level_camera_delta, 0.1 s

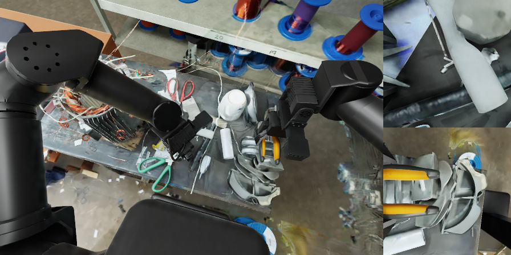R 248 610 166, -4 97 -25, -99 0 14, 68. L -38 741 167, -1 100 0, 67 0 -74, 55. Camera 751, 0 94 33, 100 0 0

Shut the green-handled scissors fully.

R500500500500500500459 L503495500500500500478
